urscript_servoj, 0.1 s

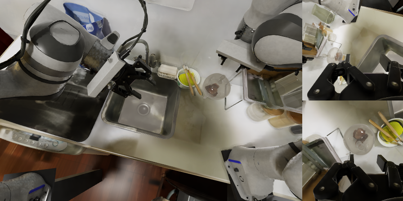R joints 20 -24 0 -147 -14 118 71, 376 -390 445, 2 -22 -98, 71 69 -14, 60. L joints -25 2 -22 -131 -71 131 -6, 293 -37 448, -31 -73 -61, -29 69 -67, 72. Camera 73 2 885, 38 -10 -92, -12 -99 6
servoj([0.3510, -0.4265, -0.0025, -2.5672, -0.2466, 2.0671, 1.2418]) # right
rq_move(83) # right
servoj([-0.4358, 0.0323, -0.3818, -2.2887, -1.2456, 2.2833, -0.1068]) # left
rq_move(48) # left

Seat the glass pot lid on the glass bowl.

servoj([0.3549, -0.4158, -0.0062, -2.5554, -0.2404, 2.0600, 1.2346]) # right
rq_move(82) # right
rq_move(50) # left
